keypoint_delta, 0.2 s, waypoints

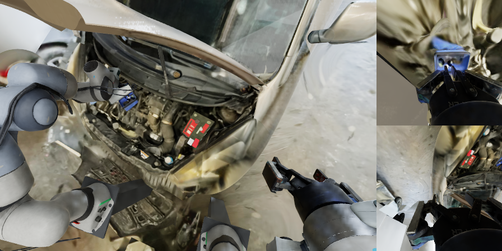R 185 426 -9, 11 88 47, -96 -3 29, 88. L -527 974 414, -2 100 -2, -82 -2 -57, 18. Camera 1631, -13 97 21, 99 13 0

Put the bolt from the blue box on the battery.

L499510501507500506500499501
